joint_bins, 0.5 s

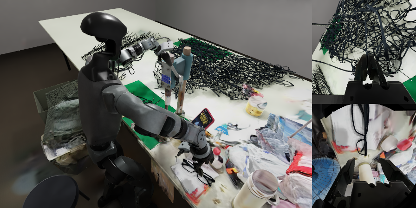R joints 74 -102 -48 -7 -7 2 37, 181 -401 78, 21 -29 -93, 97 18 17, 59. L joints -88 37 -24 55 13 36 -49, 487 211 174, 71 -12 -69, -56 -69 -46, 3. Camera -157 -570 665, 43 62 -65, 82 -57 0

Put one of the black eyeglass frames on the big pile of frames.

128 128 128 128 128 128 128 186 130 127 129 128 128 127 130 107
